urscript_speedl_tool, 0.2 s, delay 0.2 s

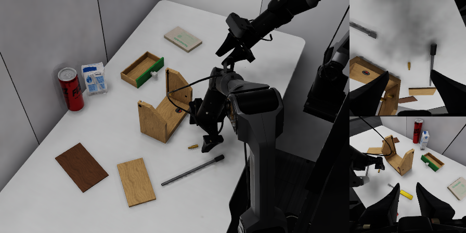R 140 861 947, -74 63 -24, -30 0 95, 34. L 69 967 737, -24 97 -6, 29 2 -96, 99. Camera 1023, 0 77 64, 100 0 0

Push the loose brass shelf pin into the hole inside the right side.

speedl(in_tool([0.000, 0.000, 0.000, 0.00, 0.00, 0.00]), a=5) # right
rq_move(165) # right
speedl(in_tool([-0.002, -0.001, -0.001, 0.00, 0.00, 0.00]), a=5) # left
rq_move(0) # left
